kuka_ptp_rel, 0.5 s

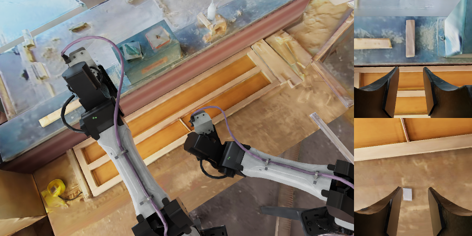R joints 56 119 89 -28 25 35, 317 144 73, 61 16 -77, 24 -97 -1, 40. L joints 22 110 114 -39 2 1, 495 424 281, 77 28 -58, 34 -94 0, 38. Camera 135 205 899, 34 1 -94, -18 -98 -8

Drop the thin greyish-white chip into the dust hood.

R: PTP_REL {A1 1.20, A2 1.87, A3 1.06, A4 -0.20, A5 -1.38, A6 0.64}
R: GRIP(41.0)
L: GRIP(38.5)
